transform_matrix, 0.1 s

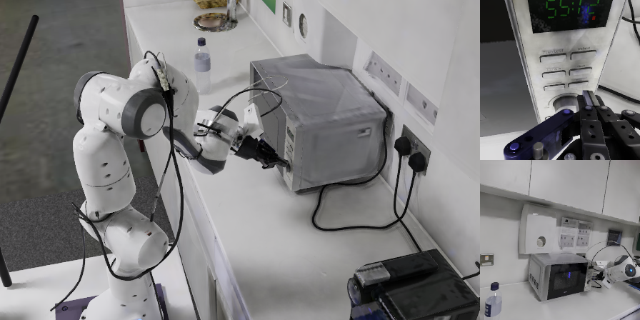R 261 -497 123, -12 -84 -53, -99 14 0, 0. Camera -1075 4 1201, 77 -21 -60, -26 -96 0
matrix: -0.074 -0.990 -0.121 0.261 -0.523 0.142 -0.840 -0.497 0.849 0.001 -0.529 0.123; gripper: 0.000

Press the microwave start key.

matrix: -0.071 -0.991 -0.110 0.266 -0.524 0.131 -0.842 -0.498 0.849 -0.002 -0.529 0.122
